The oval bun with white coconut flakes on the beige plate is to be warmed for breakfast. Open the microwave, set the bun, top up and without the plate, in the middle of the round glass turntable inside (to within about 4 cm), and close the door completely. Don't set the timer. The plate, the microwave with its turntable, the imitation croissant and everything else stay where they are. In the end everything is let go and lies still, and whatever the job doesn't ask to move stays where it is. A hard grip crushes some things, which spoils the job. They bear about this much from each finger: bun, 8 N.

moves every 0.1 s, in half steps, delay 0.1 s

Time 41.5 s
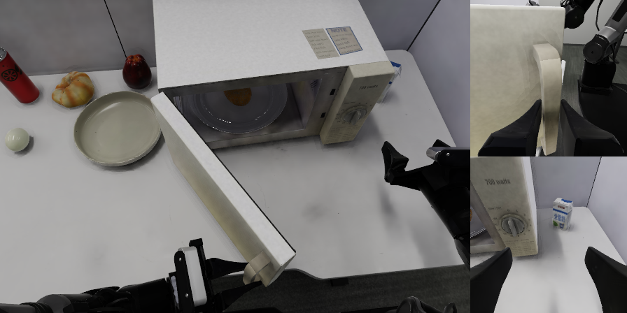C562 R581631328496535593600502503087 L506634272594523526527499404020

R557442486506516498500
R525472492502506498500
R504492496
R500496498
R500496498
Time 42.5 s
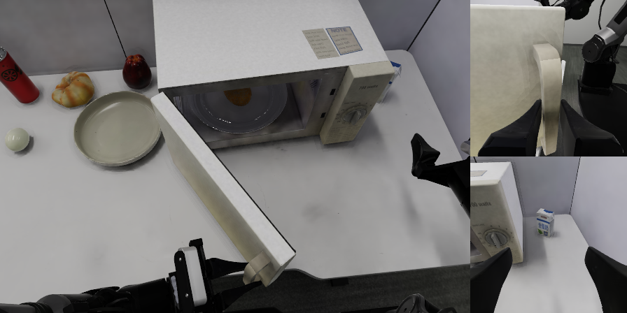C562 R590623326504533594600500496087 L506634272594523526527499404020

hold
L517498513500492500490
L534498524500484500490
L555496540500476500490
L565496551500470500490
L563496550500470500490
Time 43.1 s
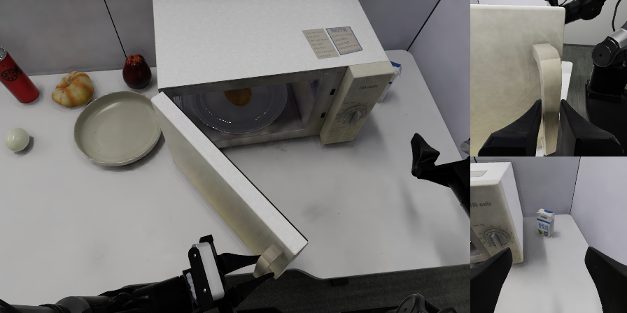C562 R590623326504532594600500496087 L512634276591523535536499407020

L562496556500470500490
L560496558500470500490
L554496556500472500490
L552496560500472500490
L552498564502470502490
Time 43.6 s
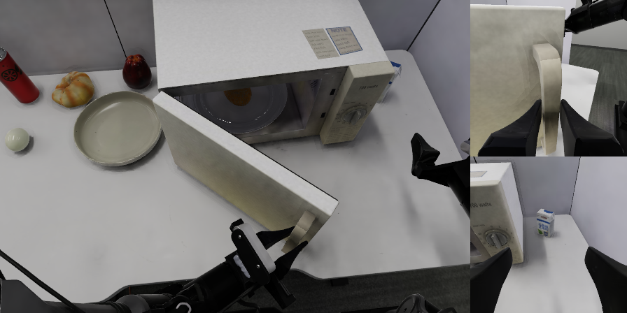C562 R590623326504532595600500495087 L525634287581523554555499417020

L548498561502472502490
L544498565502472502490
L541498567502472502490
L538498565502474502490
L535498569502474502490
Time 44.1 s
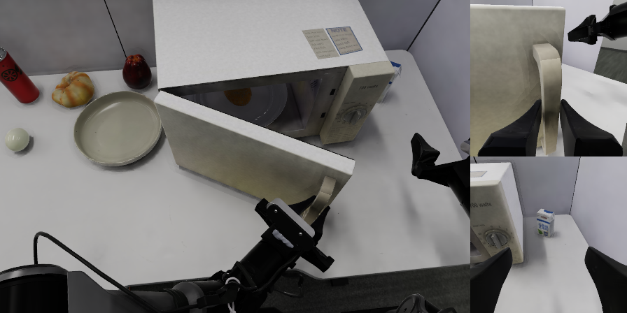C562 R590623326504532595600500495087 L535634301567523571573499431020

L535498573502472502490
L531498570502474502490
L527498572502474502490
L525498574502474502490
L523498572502474502490
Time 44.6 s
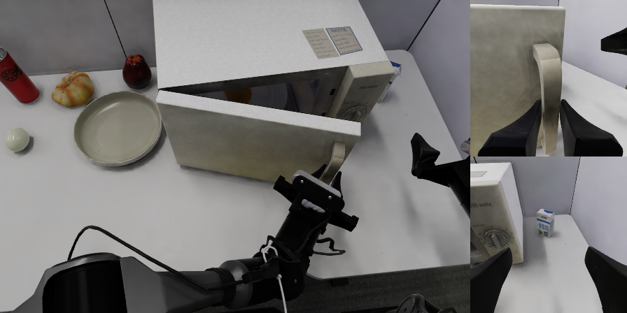C562 R590623326504532595600500495087 L542634317550523583586499448020

L519498573502474502490
L515498573502476504490
L513498567502478504490
L511498545504486504490
L507498537504488504490
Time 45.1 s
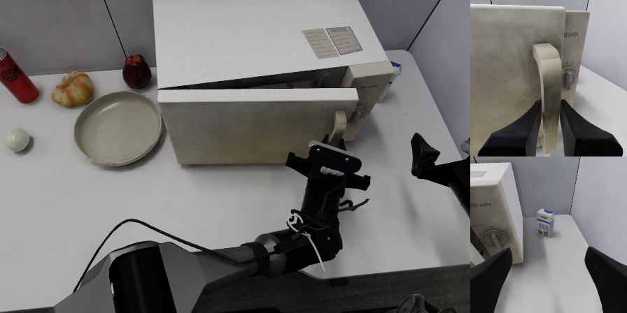C562 R590623326504532595600500495087 L545634333532523592594499467020

L508498533504490502490
L506498532504490504490
L506498526504492504490
L507498521504494504490
L507498511
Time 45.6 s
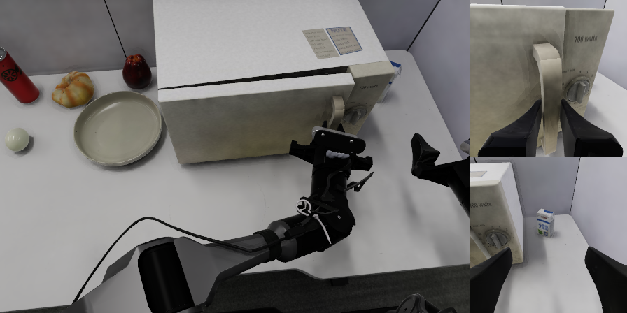C562 R590622326504532595600500495087 L546634341523523594597499476020

L507498509504500504490
L505498508504498504490
L507498511
L507498513504498502490
L505498510506500504490
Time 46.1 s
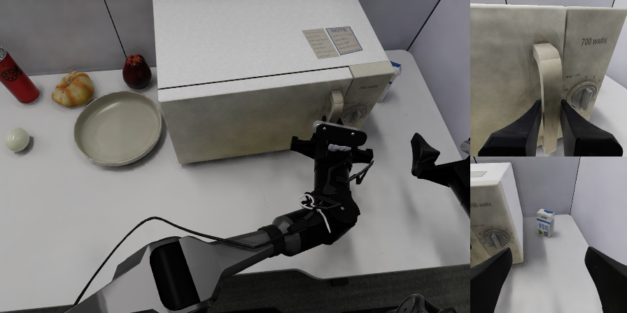C562 R590622326504532595600500495087 L546634343519524595598499480020

L507498509506502502525
L507500509506504502525
L508498507506504504519
L514492497508508503500
L512490499508508503500
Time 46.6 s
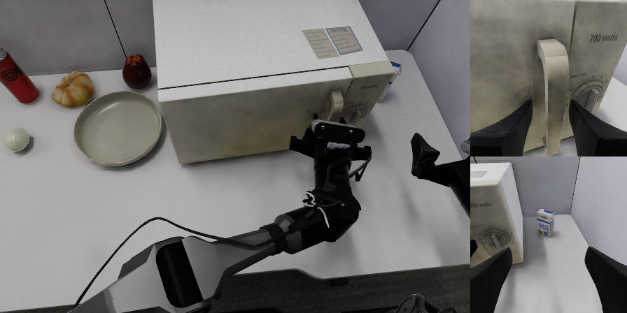C562 R590622326504532595600500495087 L545635345516525595599499483043

L512490497508508505500
L514488499508506503500
L512486499506506502500
L510486499504504500500
L508488499
